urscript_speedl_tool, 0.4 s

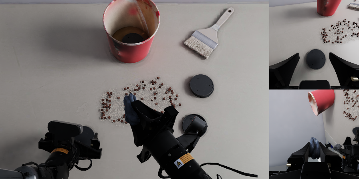R -1 578 201, -58 13 81, -32 88 -37, 26. L -164 803 210, 11 71 70, 99 2 -17, 93. Camera 850, -1 92 40, 100 1 0

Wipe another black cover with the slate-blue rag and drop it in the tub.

speedl(in_tool([0.000, 0.000, 0.000, 0.00, 0.00, 0.00]), a=5) # right
rq_move(255) # right
speedl(in_tool([-0.040, 0.002, 0.041, -0.01, 0.00, 0.00]), a=5) # left
rq_move(14) # left
